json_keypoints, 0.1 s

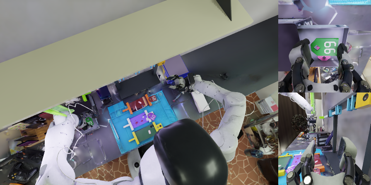R 428 -231 221, 25 86 45, 96 -28 0, 54. L 414 339 176, 0 -23 -97, -100 0 0, 56. Camera 190 89 1228, 24 -11 -96, -41 -91 0
{"right": {"points": [397.7, -333.9, 166.6, 392.2, -220.7, 220.7, 463.2, -241.4, 220.6]}, "left": {"points": [414.1, 367.2, 292.7, 376.0, 339.1, 176.1, 451.8, 339.4, 175.9]}}

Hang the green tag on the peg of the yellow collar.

{"right": {"points": [397.6, -333.8, 166.8, 391.6, -220.4, 220.8, 463.7, -241.4, 220.7]}, "left": {"points": [414.7, 365.6, 294.4, 383.0, 337.1, 177.8, 446.4, 337.2, 177.8]}}
